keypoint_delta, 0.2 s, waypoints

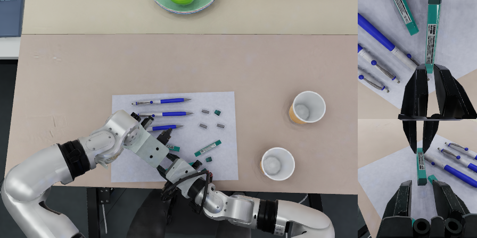R -81 826 57, -74 32 59, 62 2 78, 23. L -140 825 103, -1 100 0, -61 -1 -79, 9. Camera 864, -5 98 18, 100 5 0

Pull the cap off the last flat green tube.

R500500500513500518484499482 L500500500505500507494500493
